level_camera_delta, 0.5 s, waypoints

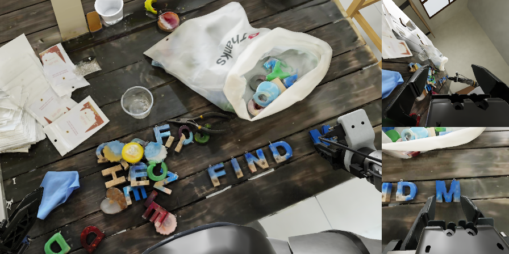R 293 672 187, -21 82 53, 94 2 34, 47. L -251 544 57, 53 -11 84, 35 -87 -34, 81. Camera 701, 0 95 32, 100 0 0

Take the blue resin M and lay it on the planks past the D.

R506507502500501498455 L500500500500500500501
